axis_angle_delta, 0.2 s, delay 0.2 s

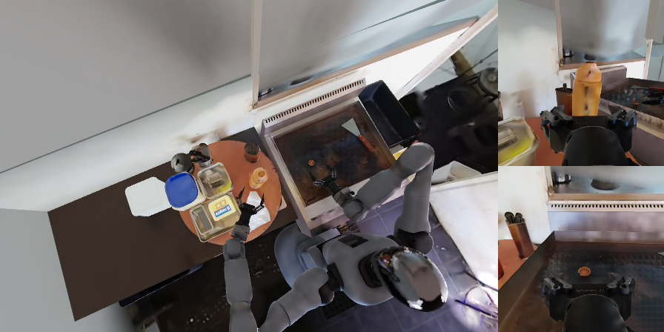R 451 -80 45, 91 6 -42, 7 -100 0, 92. L 467 282 135, 73 -66 -17, -67 -74 -1, 95. Camera 321 371 1345, 21 -9 -97, -40 -92 0

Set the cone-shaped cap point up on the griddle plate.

right position: 1.0 0.2 -0.5; rotation: 0.95 -0.30 -0.11 0.7; gripper: 5.5
left position: 0.7 -0.7 -0.2; rotation: -0.69 0.65 0.31 0.2; gripper: 10.2
